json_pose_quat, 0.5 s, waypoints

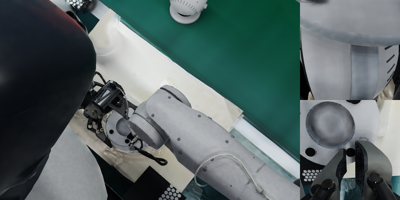R 263 -29 156, 0 25 -97, 100 0 0, 8. L 241 10 71, 1 -98 -19, -99 -3 12, 91. Camera 99 -205 1098, 23 21 -95, 66 -75 0
{"right": {"position": [0.263, -0.029, 0.156], "rotation": [0.089, -0.701, -0.702, -0.088], "gripper": 0.008}, "left": {"position": [0.241, 0.010, 0.071], "rotation": [0.474, 0.579, -0.511, 0.423], "gripper": 0.091}}

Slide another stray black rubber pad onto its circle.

{"right": {"position": [0.271, -0.021, 0.161], "gripper": 0.007}, "left": {"gripper": 0.084}}
